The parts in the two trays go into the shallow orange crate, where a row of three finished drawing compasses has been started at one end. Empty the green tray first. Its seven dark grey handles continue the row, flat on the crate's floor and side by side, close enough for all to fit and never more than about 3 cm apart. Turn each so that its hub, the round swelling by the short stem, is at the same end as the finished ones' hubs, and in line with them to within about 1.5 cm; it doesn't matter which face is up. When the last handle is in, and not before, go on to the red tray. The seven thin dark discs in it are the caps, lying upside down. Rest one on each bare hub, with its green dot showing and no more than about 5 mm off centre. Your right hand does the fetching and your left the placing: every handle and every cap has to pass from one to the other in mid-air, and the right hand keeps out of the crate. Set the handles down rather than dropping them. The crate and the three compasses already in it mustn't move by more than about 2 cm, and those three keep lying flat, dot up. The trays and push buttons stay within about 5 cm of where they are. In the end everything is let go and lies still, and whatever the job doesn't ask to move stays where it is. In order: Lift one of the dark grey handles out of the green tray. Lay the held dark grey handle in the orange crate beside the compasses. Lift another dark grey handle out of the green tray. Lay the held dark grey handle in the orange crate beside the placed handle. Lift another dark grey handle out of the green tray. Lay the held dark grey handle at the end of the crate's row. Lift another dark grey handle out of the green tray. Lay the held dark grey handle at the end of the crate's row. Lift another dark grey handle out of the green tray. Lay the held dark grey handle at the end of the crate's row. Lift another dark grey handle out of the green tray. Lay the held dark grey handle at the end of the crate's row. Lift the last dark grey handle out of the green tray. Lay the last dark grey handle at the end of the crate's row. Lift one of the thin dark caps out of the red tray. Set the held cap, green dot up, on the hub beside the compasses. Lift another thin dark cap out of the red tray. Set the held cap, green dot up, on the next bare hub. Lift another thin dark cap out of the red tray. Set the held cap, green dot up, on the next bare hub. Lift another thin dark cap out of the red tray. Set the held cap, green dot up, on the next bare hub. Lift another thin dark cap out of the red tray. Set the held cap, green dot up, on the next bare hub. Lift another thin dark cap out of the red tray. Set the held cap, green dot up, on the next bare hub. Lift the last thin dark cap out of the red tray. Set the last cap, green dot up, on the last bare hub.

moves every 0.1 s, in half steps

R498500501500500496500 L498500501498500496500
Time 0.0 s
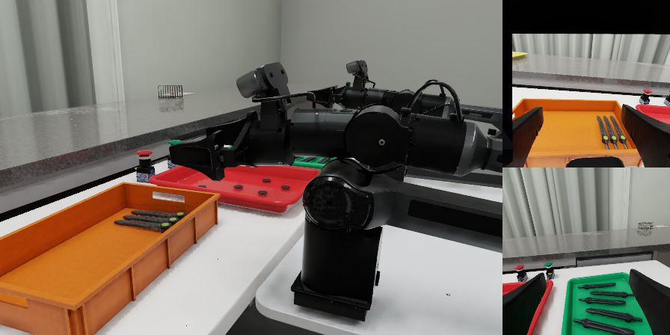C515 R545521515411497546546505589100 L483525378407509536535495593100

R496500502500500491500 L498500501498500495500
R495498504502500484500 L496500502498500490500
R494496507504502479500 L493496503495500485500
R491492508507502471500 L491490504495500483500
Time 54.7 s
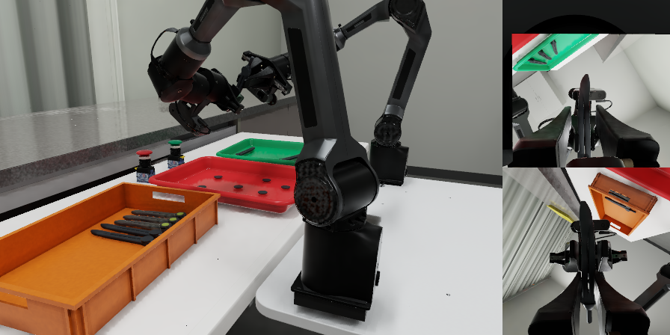C515 R498510468431520430567554449012 L494518471544525586432446550031

L505500515
L502500514
L499500512
L499500512
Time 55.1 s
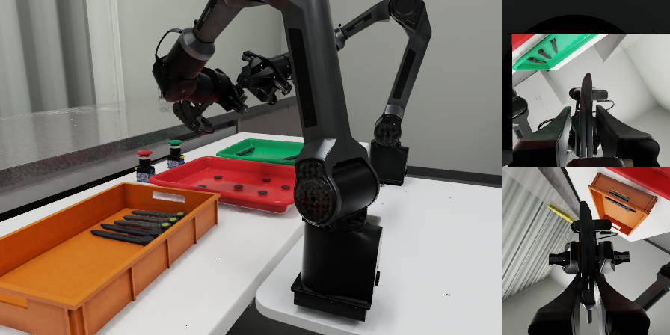C515 R498510468431520430567554449012 L496518472544525586433446550031

L495500509
L494500507
L492498508
L494500507
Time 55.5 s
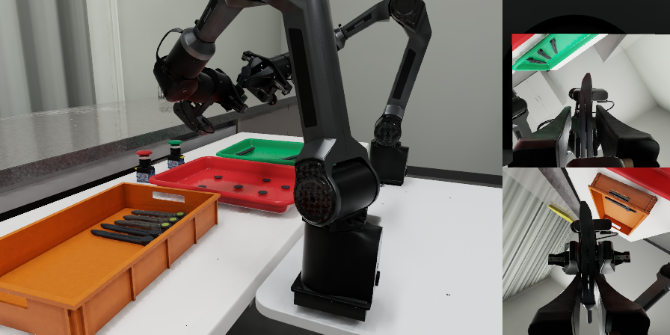C515 R498510468431520430567554449012 L496518472543525586433445550031

L493500505498498501476
L497500503498498501476
L496500502498500501488
R501500502500500500504 L498502501498500501495
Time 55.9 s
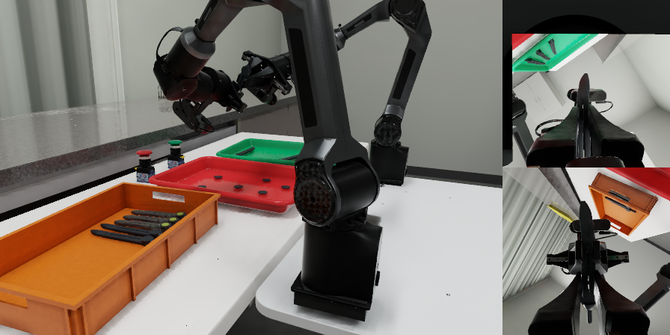C515 R498509468431520430567554449012 L495517473543525587432445549012

R500500500
R500502500500500500490
hold
hold
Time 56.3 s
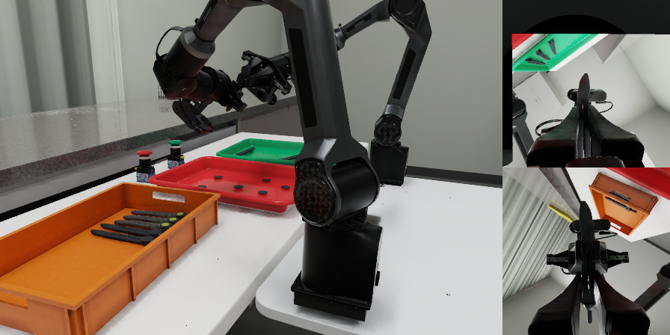C515 R498509468431520430567555449012 L495517473543526587433445550012

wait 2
R500502500500500500516
R500502500500500500516
R500502500500500500512
hold
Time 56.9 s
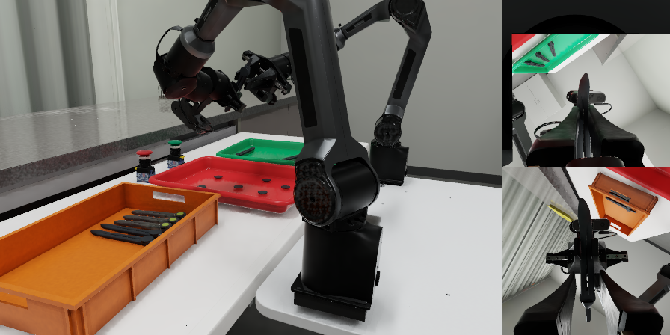C515 R498509468431520430567555450027 L494518473542526587432445549012

L504498498
L504498498
L504498498
R508506509503502497500 L497502488498502505490
R518512521508504492500 L491506480496504511490
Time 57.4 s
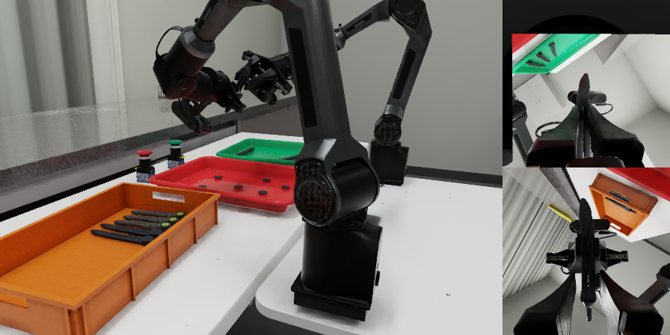C515 R498510468431520430567555450027 L495518473543528586433445551012

R530522535514506487500 L479514461489504520490
R539532544518510481500 L467516449488504527490
R546542550522512475500 L458520435482506534490
R549550553524512470500 L456526430480506539490
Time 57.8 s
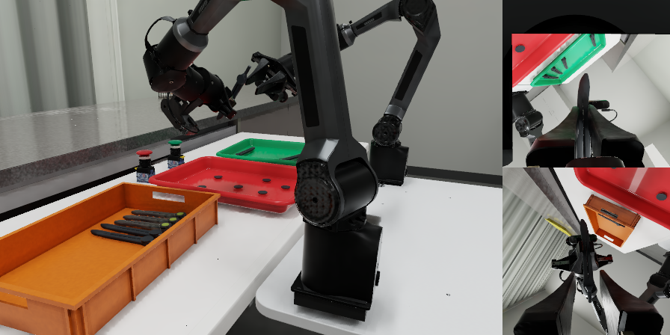C515 R505513475431533436570555454027 L491522465541541582444441558012

R536540541516510478500 L467520449486504528490
R532544538517510475500 L466524447484504529490
R535550539520512471500 L461528441484506533490
R525542533516512478500 L468522451486504528490
